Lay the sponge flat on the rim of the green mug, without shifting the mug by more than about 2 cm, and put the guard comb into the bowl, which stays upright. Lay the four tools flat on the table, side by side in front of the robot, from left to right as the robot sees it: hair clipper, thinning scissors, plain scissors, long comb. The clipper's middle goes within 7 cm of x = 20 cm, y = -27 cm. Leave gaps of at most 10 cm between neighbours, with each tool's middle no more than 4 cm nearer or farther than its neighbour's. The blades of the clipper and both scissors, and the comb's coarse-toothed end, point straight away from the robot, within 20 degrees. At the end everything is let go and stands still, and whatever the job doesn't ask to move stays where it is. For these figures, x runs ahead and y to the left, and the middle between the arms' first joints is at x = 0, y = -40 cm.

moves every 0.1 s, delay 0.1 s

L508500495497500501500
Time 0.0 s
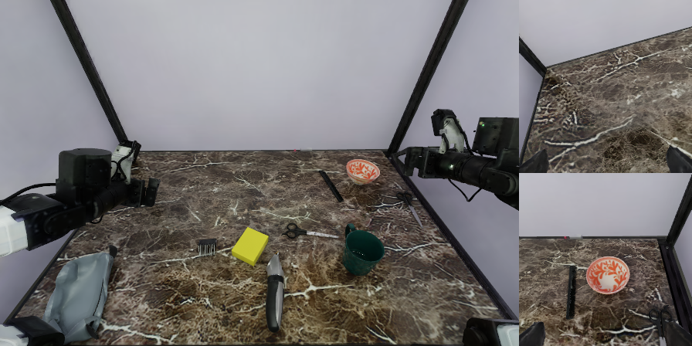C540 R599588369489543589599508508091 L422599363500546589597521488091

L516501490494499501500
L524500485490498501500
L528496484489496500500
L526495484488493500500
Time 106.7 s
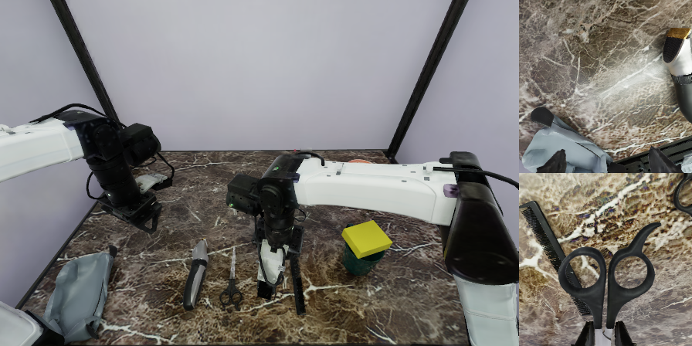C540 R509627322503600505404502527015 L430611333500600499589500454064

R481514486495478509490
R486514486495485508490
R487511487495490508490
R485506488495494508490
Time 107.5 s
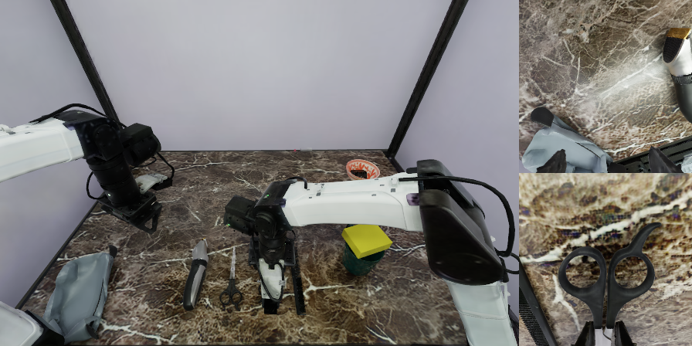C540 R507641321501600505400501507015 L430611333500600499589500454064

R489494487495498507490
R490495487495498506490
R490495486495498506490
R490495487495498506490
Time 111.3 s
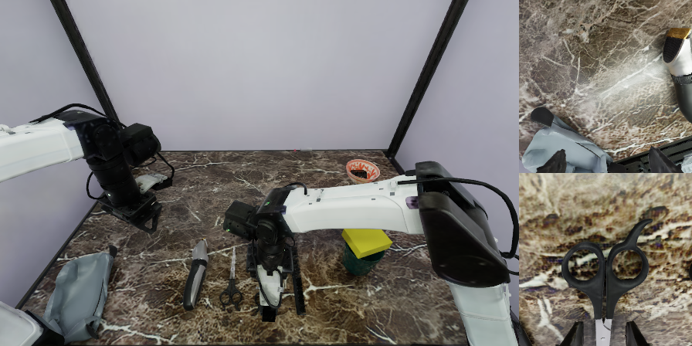C540 R504643317495600501400495504031 L430611333500600499589500454064

hold
R499491500
R499482499
R500467499499504500500
R500454500499507499500
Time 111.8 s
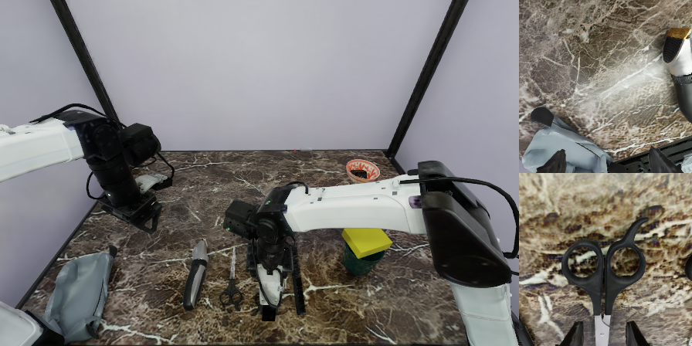C540 R504641318495600501400495504031 L430611333500600499589500454064

R507446502499515499500
R517444501498522497500
R534451501497527495500
R543457504497530494500
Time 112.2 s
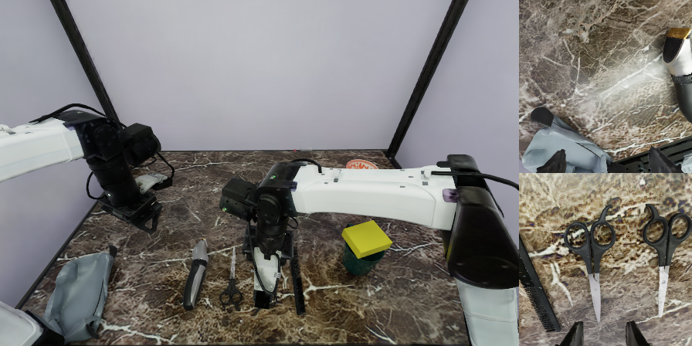C540 R503626318492600502402491515031 L430611333500600499589500454064

R551468507497530494510
R552476508498530494510
R544488505497524494507
R544495505497523494507
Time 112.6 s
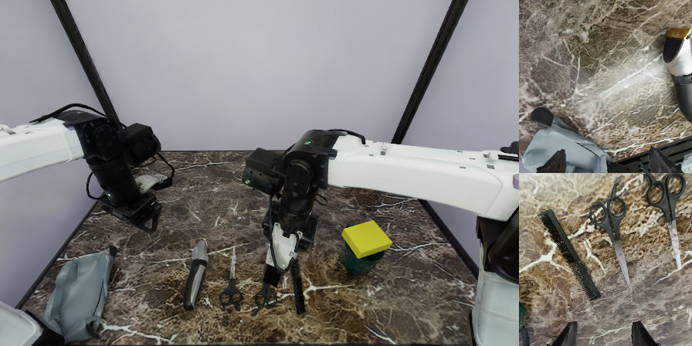C540 R515613321493600504409492541041 L430611333500600499589500454064

R544499506497523494507
R541502505497520494500
R542500506497522496507
R543500506498522496507
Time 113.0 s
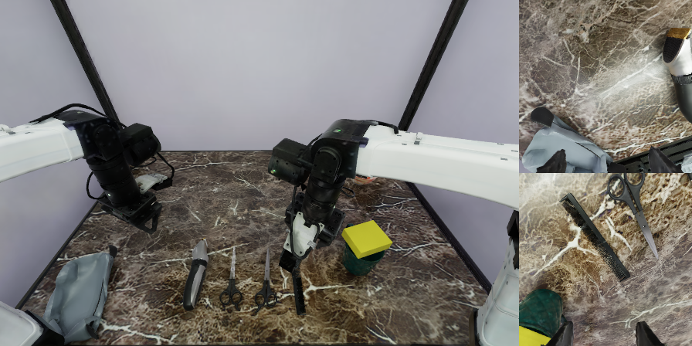C540 R527611323496600503419495558048 L430611333500600499589500454064

R538503505497520496500
R540503507497521496507
R541505507497522497506
R538507505497519496500
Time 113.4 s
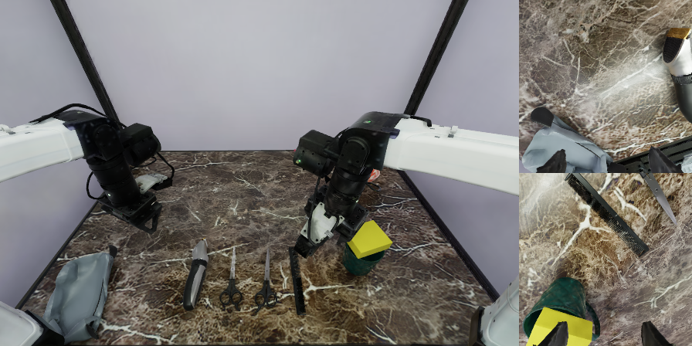C540 R539609326497600504432495573057 L430611333500600499589500454064

R540505506497520497500
R539504507497521497500
R536506505497519497500
R536506505496519497500
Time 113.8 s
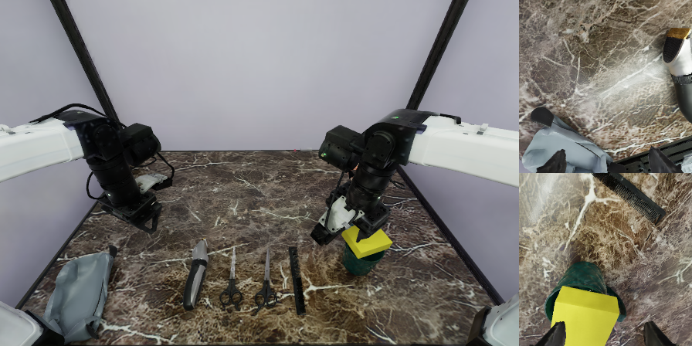C540 R551609328498600503447496585059 L430611333500600499589500454064

R533506503496517497500
R531506503496516497500
R528507501496514497500
R522507500496512497500
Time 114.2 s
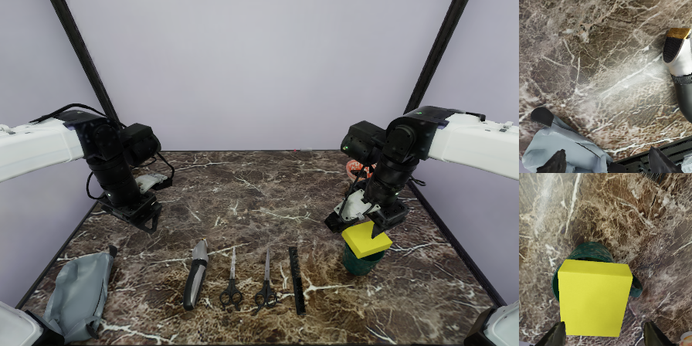C540 R561609331499600503462496592059 L430611333500600499589500454064

R518507499496510497500
R516506499496509497500
R515506498495508497500
R514506498495507497500
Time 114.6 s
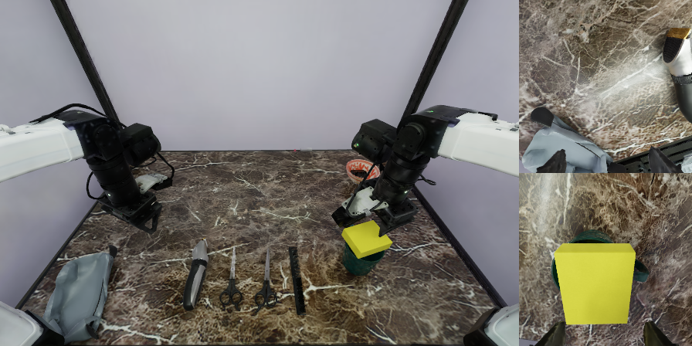C540 R565609332499600503470497595059 L430611333500600499589500454064

R514506498495507497500
R513506498496506498500
R512506497496506498500
R509506496496504498500
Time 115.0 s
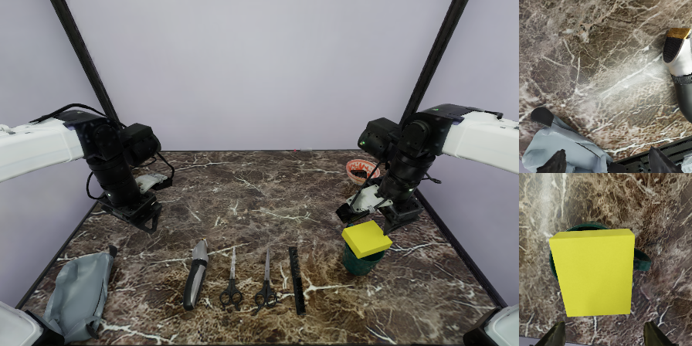C540 R569609332499600503475497597059 L430611333500600499589500454064

R505506496496503498500
R503507496496502498500
R503507496496502498500
R503507496496502498500
R503507496496502498500
